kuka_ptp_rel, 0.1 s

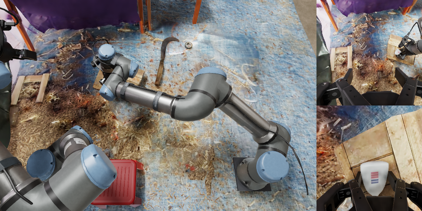R joints -25 -151 -43 -66 89 11, 510 279 89, 10 14 -99, 79 -61 0, 60. L joints -44 -53 -111 -85 70 41, 370 530 477, 48 -1 -88, -1 -100 1, 88. Camera -152 17 1143, 44 -2 -90, 1 -100 2

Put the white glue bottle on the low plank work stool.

R: PTP_REL {A1 -0.02, A2 0.13, A3 0.13, A4 -0.23, A5 0.00, A6 -0.02}
R: GRIP(75.9)
